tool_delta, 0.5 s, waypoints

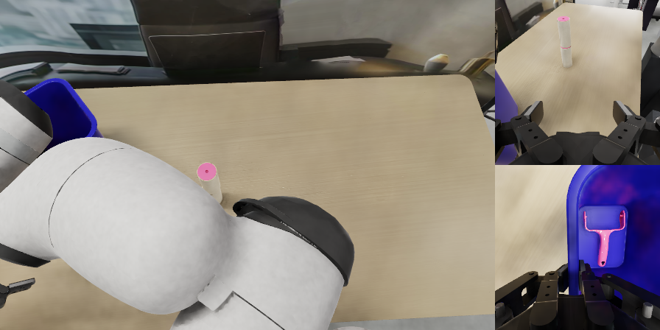R -400 629 257, -3 100 5, -64 -6 76, 7. L -402 620 69, 76 58 31, 38 0 -93, 85. Camera 862, 0 93 37, 100 0 0

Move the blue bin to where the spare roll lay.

R502504503498500498493 L499500500500500500501
